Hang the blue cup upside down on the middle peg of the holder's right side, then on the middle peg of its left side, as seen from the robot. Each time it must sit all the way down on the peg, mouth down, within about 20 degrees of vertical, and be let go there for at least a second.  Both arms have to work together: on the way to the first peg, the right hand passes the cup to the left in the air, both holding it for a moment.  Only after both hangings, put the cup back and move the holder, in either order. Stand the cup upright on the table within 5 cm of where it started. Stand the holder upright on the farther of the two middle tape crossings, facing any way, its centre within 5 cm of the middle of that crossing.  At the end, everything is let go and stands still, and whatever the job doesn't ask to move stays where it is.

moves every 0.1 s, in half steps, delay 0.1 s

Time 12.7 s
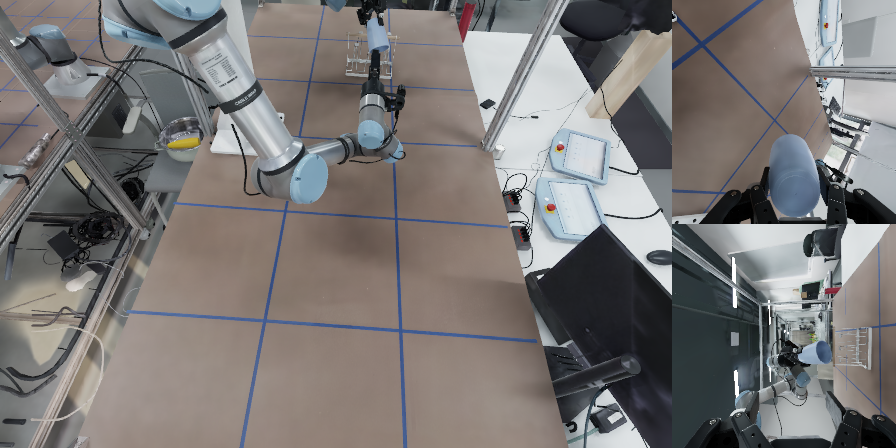C555 R533658524509482598502598518087 L541670596523573435561437452063

L511552683566430553490
L509552685564430552490
L510552688564430552490
L508552691564430552490
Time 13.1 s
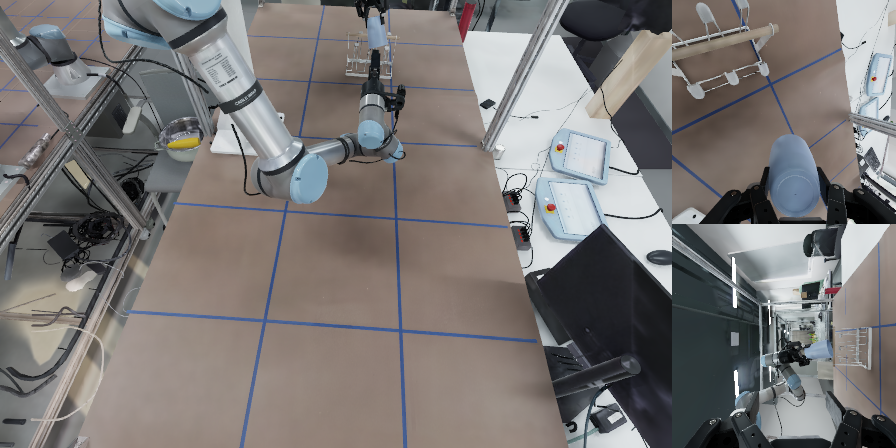C555 R533658524509482598502598518087 L543676615521590461583463458063

L507546678560436547490
L505542666553442543490
L503530631543454534490
L504524604532464525490
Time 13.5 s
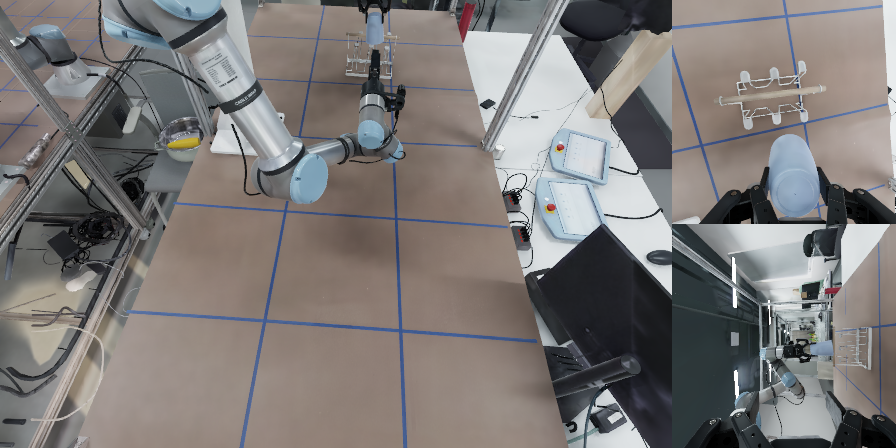C555 R533658524509482598502598518087 L544683636509599490596489476063

L502514569520478517490
L501506543511486509490
L501502524506492506490
L501500513
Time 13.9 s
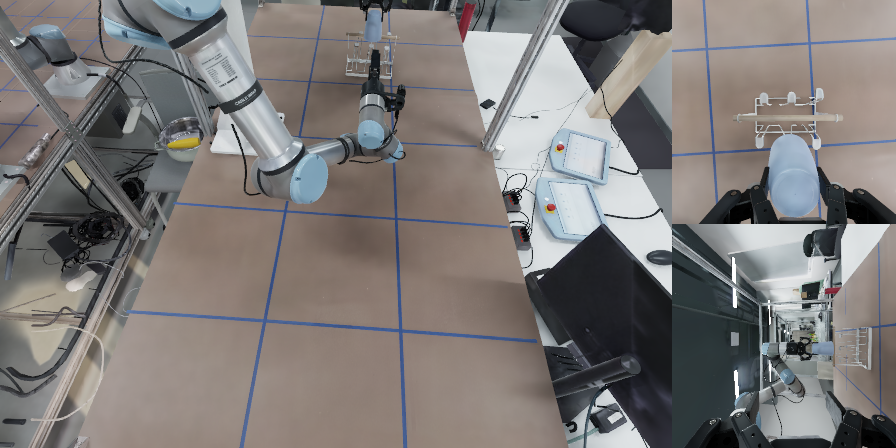C555 R533658524509482598502598518087 L545685645501600501599499486063

L500498507
L500498504
L500498504
hold
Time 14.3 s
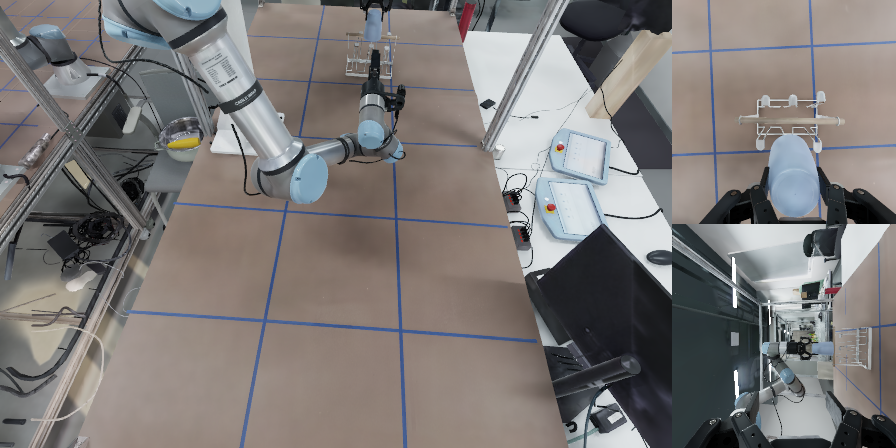C555 R533658524509482598502598518087 L545685646500600502599501488063

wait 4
L500512500
L499524497
L499554497
L498582499
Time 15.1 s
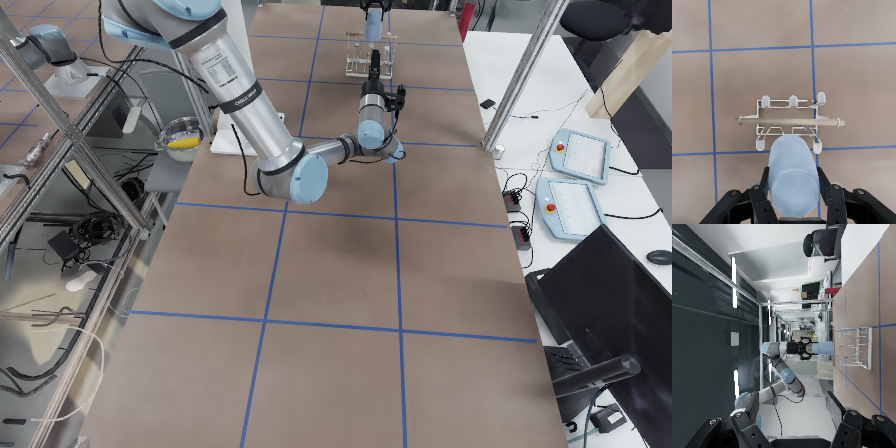C555 R533658524509482598502598518087 L545686647500600501599500488063

L498604499
L499616502
L498624503
L499628506
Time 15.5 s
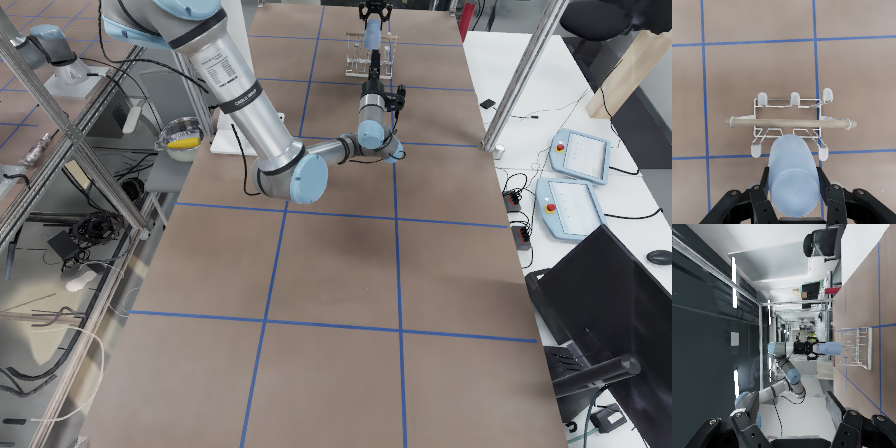C555 R533658524509482598502598518087 L545697647500600501599500488063

L499622506
L499614506
L500594504
L498576503
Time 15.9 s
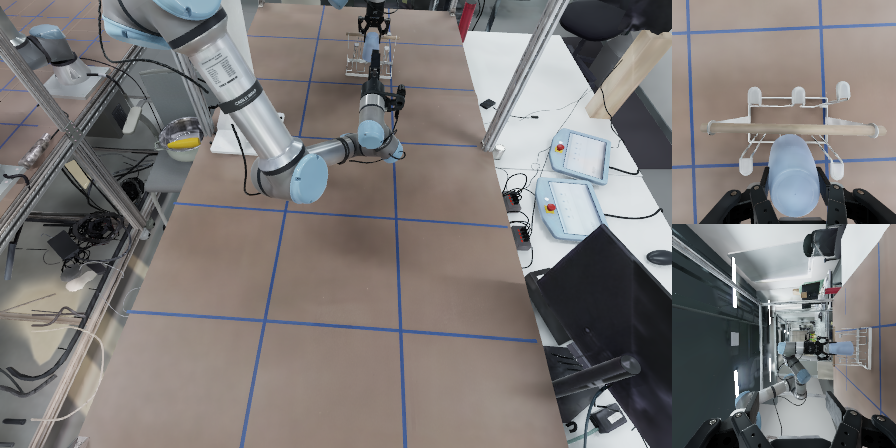C555 R533658524509482598502598518087 L545711648500600501599500488063

L499556502
L497542501
L498528499
L498518499
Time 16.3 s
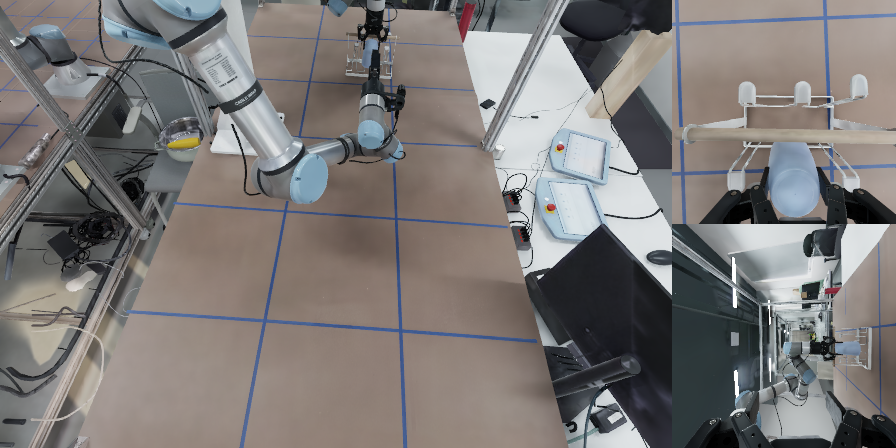C555 R533658524509482598502598518087 L545718648500600501599500488063

L498512499500500500516
L498508499500500500516
L498506499500500500516
L500504500500500500516
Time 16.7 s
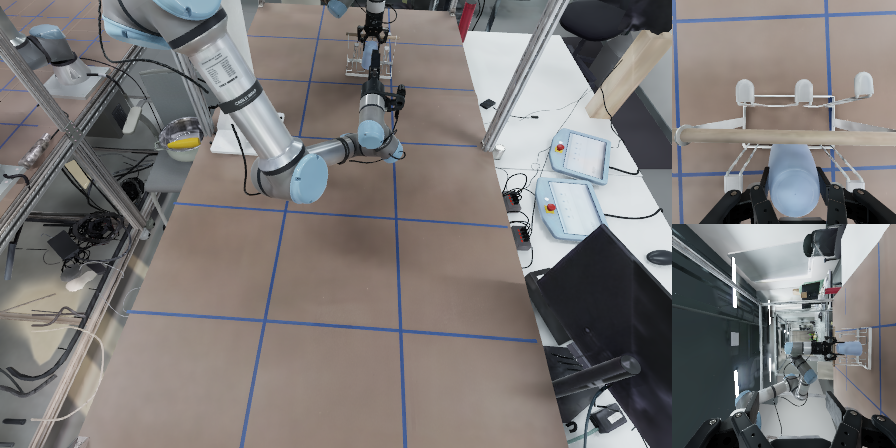C555 R533658524509482598502598518087 L545720648500600501599500488065

L500502500500500500511
hold
hold
hold
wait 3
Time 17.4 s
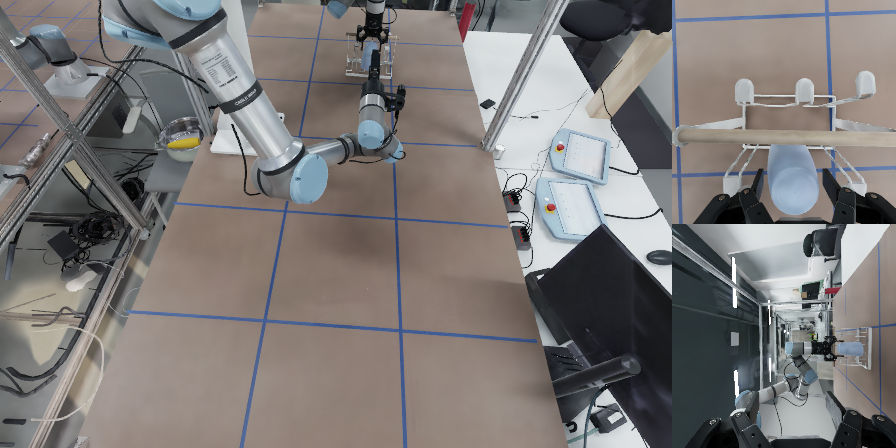C555 R533658524509482598502598518087 L545720648500600501599500488078

hold
hold
hold
hold
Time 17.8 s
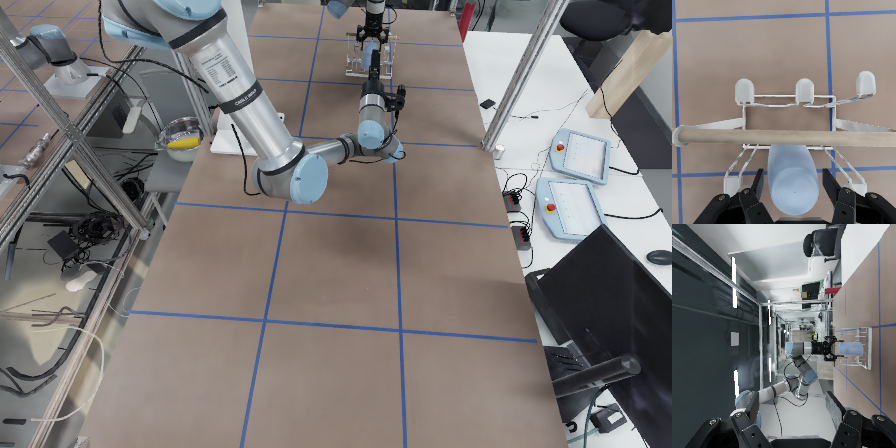C555 R533658524509482598502598518087 L545720648500600501599500488078

hold
hold
hold
hold
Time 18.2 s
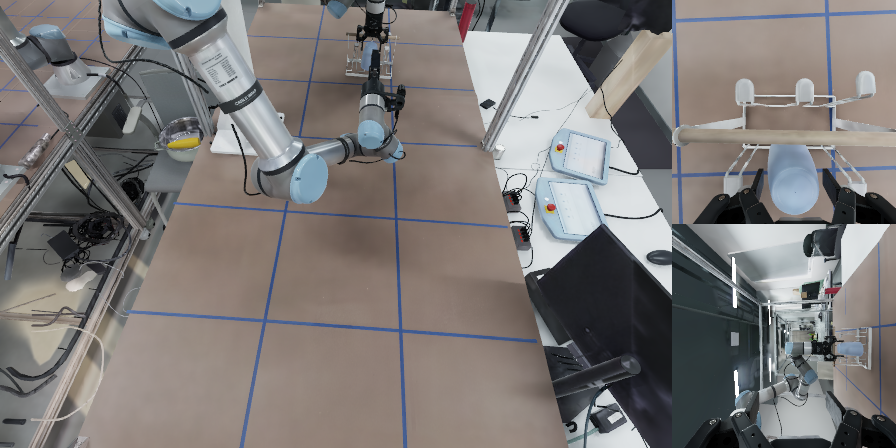C555 R533658524509482598502598518087 L545720648500600501599500488078

hold
hold
hold
hold
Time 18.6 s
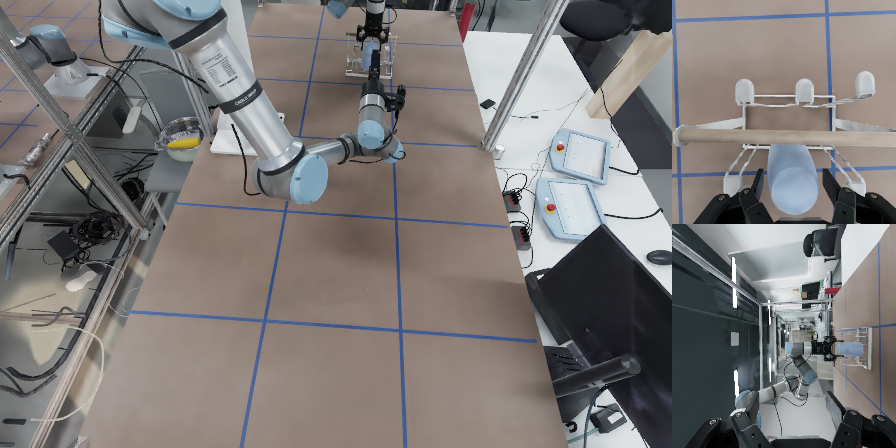C555 R533658524509482598502598518087 L545720648500600501599500488078

L500500500500500500460
L500500500500500500460
L500500500500500500460
hold
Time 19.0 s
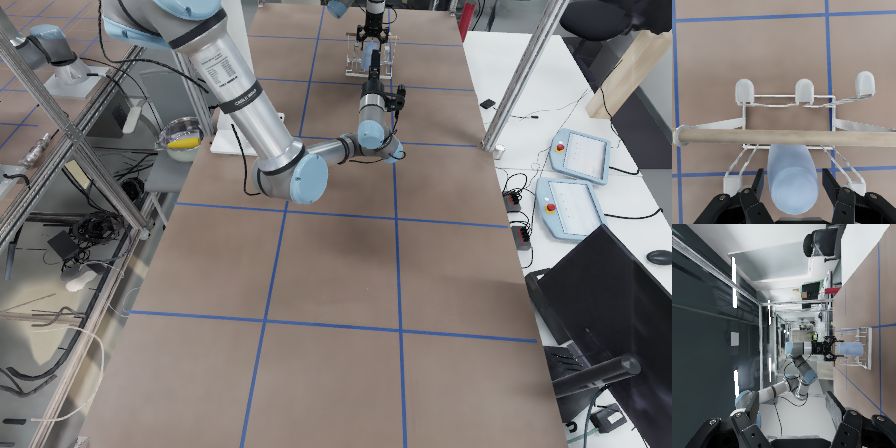C555 R533658524509482598502598518087 L545720648500600501599500488070

L500484500500500500460
L500468500500500500460
L499430497500500500460
L499396494
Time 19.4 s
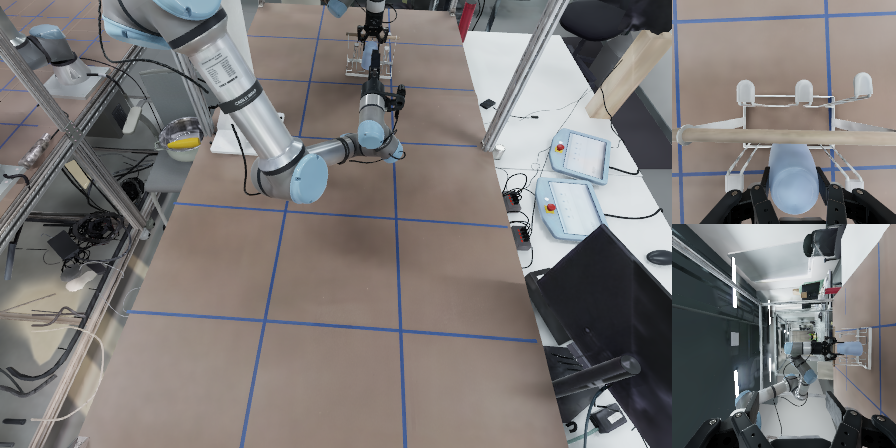C555 R533658524509482598502598518087 L545719648500600501599500488062

L500360493
L499332490
L500318496
L501312503
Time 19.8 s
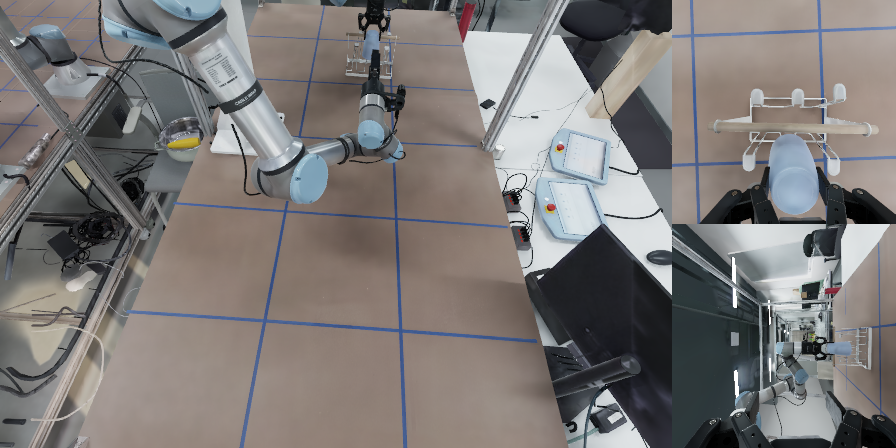C555 R533658524509482598502598518087 L545704647500600501599500488062

L505340534
L512370564
L521412614499500497490
L531446654
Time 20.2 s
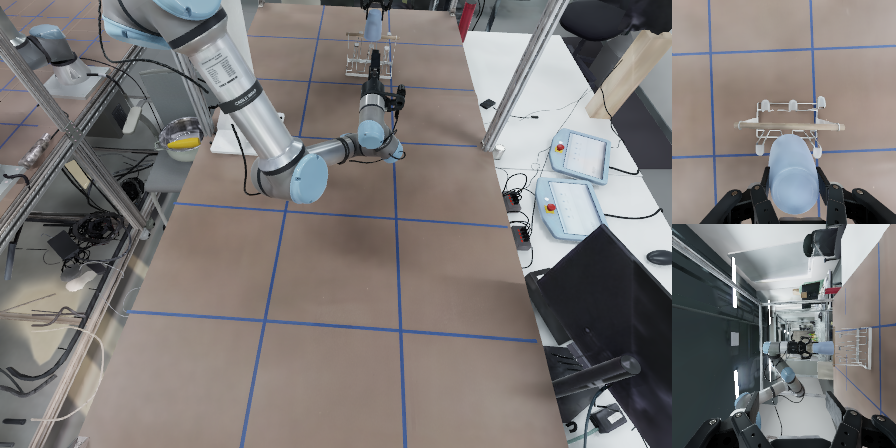C555 R533658524509482598502598518087 L546684651500600501599500488062

L532478664
L532500661
L524522621
L515536585
